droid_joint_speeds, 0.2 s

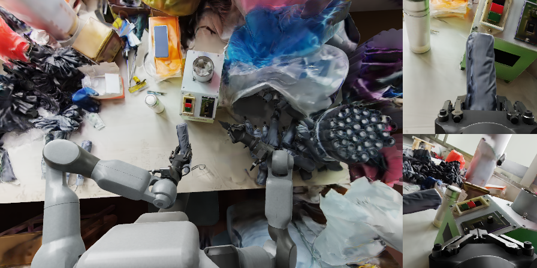R joints 93 -48 -127 101 21 16 -59, 442 -261 219, 60 76 -24, 77 -48 42, 0. L joints -11 -77 83 -121 -112 -33 -85, 344 -98 144, 64 -22 -74, -3 -96 26, 48. Camera 337 -177 1082, 6 0 -100, -5 -100 0

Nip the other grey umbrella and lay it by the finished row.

[0.00, 0.00, 0.00, 0.00, 0.00, 0.00, 0.00, 1.00, -0.09, 0.22, -0.13, -0.17, 0.55, 0.35, 0.09, 0.95]
